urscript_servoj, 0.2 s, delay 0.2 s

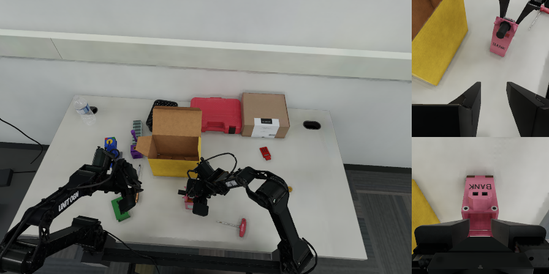R joints 50 127 59 1 -19 -35, 231 20 105, 1 50 -87, -100 2 0, 30. L joints -5 65 24 -28 32 53, 200 225 236, 27 -57 -77, -90 -44 1, 24. Camera -138 -41 1136, 55 3 -84, 9 -100 2
servoj([0.8686, 2.2085, 1.0381, 0.0150, -0.3240, -0.6174]) # right
rq_move(160) # right
servoj([-0.0880, 1.1261, 0.4119, -0.4845, 0.5657, 0.9200]) # left
rq_move(178) # left

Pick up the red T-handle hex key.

servoj([0.8250, 2.0418, 0.9738, -0.0968, -0.3382, -0.6390]) # right
rq_move(159) # right
servoj([-0.3070, 1.4030, 0.5812, -0.3469, 0.5114, 0.8275]) # left
rq_move(176) # left
